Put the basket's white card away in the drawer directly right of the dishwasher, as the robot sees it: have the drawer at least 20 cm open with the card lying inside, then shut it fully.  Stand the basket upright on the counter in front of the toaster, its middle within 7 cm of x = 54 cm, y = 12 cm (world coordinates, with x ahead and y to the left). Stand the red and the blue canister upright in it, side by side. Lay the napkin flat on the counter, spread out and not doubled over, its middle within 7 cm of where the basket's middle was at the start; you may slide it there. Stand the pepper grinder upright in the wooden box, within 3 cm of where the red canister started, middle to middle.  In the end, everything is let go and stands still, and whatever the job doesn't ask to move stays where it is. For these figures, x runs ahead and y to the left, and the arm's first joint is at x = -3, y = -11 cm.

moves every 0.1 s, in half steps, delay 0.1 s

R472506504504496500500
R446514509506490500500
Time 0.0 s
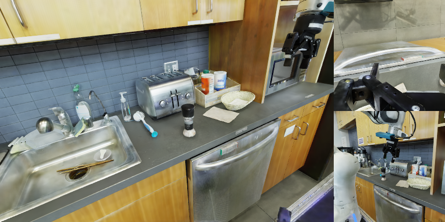C526 R609545395480596482409475466087e654467292

R396526517513482500500
R355536524517474500500
R329544529519470499500
R319548531519470499500
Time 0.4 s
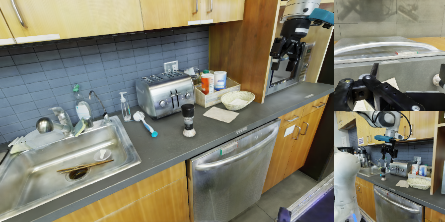C526 R593549398482598489414479454087e652465297

R316550534519470499500
R315548536517470500500
R313546537517470500500
R308542541517472500500
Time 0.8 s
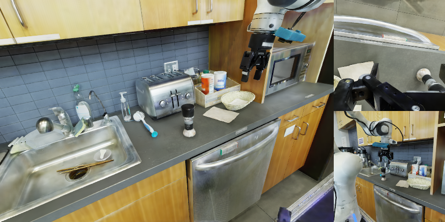C526 R570555401484599497422485439087e647461307

R306544542517472500500
R305544542517470500500
R307546544517470500500
R310546547518470498500
